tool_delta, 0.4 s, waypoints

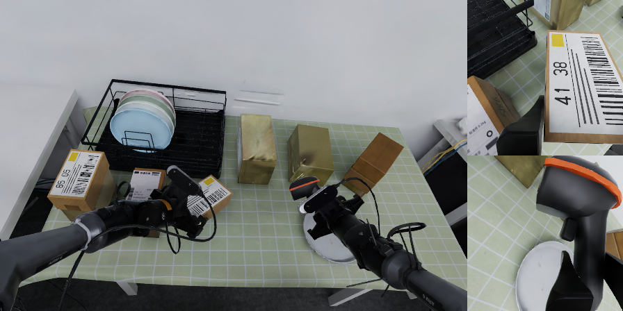R 303 617 331, 6 71 71, 73 -51 45, 39. L -39 633 311, 40 79 46, 76 -1 -65, 82. Camera 765, 8 79 61, 99 -11 0

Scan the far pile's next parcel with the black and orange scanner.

R417507534533472539461 L488428447534526463460
